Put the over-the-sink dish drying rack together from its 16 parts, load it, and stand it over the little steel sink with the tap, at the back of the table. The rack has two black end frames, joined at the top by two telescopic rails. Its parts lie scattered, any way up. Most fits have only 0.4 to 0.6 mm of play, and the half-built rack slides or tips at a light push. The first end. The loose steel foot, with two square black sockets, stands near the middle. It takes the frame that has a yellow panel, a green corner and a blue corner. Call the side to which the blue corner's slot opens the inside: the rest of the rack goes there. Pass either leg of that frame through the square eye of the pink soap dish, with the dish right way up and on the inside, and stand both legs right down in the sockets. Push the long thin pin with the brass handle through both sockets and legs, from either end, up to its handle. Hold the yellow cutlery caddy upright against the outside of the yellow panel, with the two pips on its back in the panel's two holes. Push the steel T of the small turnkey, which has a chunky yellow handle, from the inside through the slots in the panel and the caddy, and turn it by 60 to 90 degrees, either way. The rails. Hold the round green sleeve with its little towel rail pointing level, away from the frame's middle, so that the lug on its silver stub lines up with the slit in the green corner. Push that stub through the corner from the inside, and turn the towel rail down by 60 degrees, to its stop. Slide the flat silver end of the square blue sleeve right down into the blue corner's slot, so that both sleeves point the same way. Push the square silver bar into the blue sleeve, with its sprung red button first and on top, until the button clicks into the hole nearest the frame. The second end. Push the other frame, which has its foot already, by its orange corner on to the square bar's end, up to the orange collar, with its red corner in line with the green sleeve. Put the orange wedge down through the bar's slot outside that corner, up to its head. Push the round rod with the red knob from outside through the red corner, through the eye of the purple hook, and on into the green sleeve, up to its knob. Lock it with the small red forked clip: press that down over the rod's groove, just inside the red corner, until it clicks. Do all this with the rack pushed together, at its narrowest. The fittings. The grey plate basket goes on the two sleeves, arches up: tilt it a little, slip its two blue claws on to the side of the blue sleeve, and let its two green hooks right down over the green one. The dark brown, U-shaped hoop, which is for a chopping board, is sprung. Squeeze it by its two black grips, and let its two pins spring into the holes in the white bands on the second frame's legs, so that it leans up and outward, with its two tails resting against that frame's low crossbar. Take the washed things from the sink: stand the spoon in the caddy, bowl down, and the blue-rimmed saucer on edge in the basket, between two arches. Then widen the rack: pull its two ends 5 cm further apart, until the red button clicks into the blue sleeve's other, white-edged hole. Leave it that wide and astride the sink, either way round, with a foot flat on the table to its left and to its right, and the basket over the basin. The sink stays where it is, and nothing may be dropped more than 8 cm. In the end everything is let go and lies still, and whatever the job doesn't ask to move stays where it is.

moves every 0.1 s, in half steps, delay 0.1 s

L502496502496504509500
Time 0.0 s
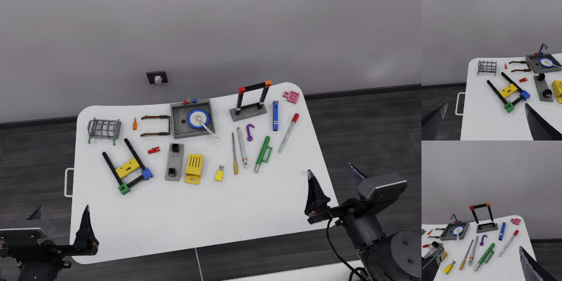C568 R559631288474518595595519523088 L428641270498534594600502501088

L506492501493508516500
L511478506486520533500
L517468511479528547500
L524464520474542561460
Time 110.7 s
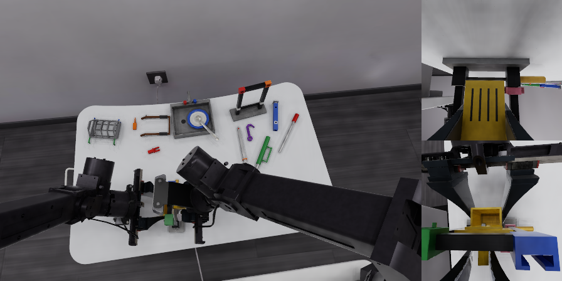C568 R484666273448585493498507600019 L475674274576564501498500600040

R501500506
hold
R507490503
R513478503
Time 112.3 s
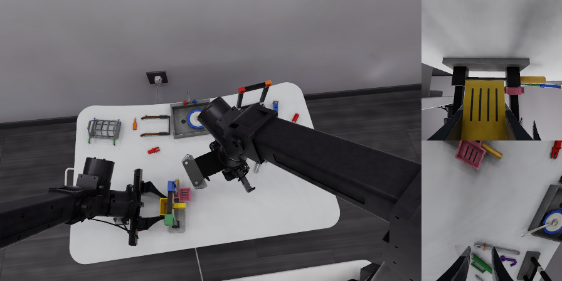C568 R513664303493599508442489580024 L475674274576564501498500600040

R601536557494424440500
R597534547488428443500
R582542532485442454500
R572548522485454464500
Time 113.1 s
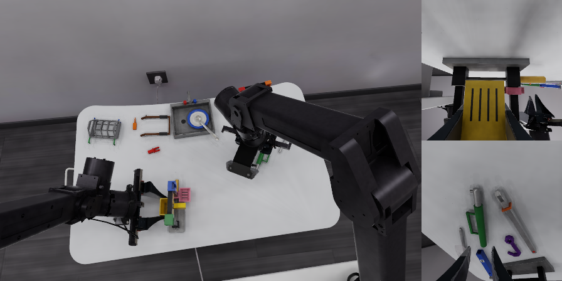C568 R534676316528596507411524539024 L475674274577564501498500600040

R509506492497498495500
R509504492497498496500
R509504492497498495500
R507504493495498497500
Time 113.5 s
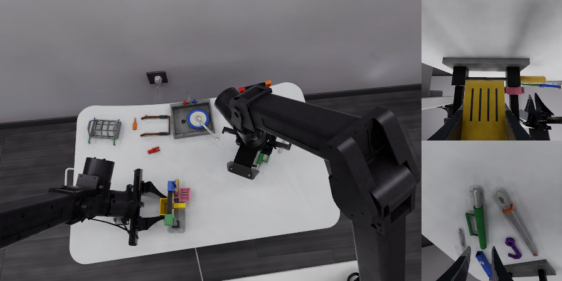C568 R535677316529595507411524539024 L475674274577564501498500600040

R507502494
R503502495
hold
hold
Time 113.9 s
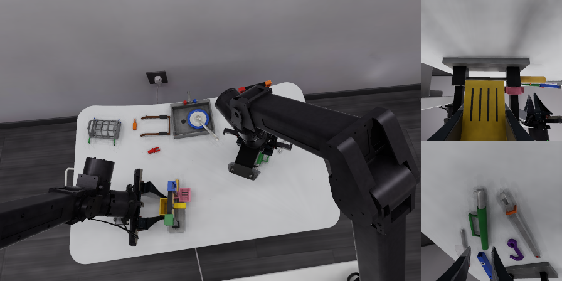C568 R535677316530595506411525538024 L475674274577564501498500600040

hold
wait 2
R504512501
R506524501
R509532502
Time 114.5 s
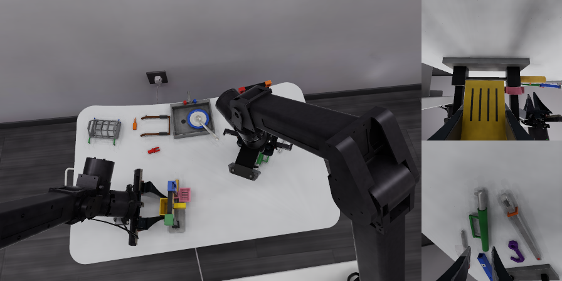C568 R536679315530595505411526538024 L475674274577564501498500600040

R507528503
R505520505
R503516504
R503516504
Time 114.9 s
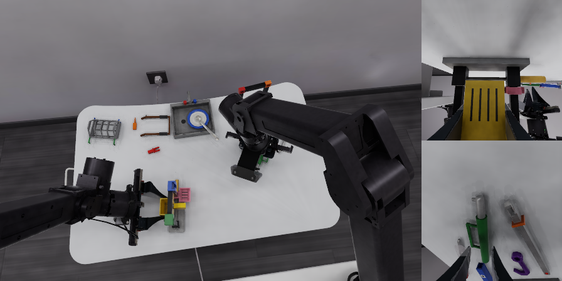C568 R538683316530595505411526538024 L475674274577564501498500600040

R502516502
R505516503
R505516503
R503512504
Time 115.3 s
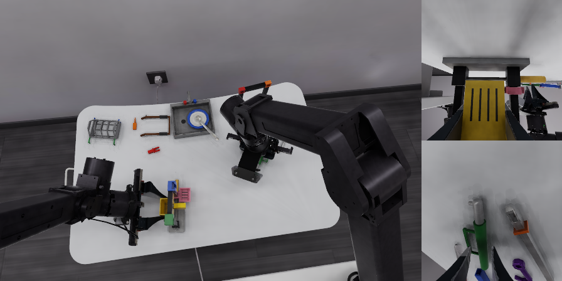C568 R539686316530595505411526538024 L475674274577564501498500600040

R500506502
hold
hold
hold
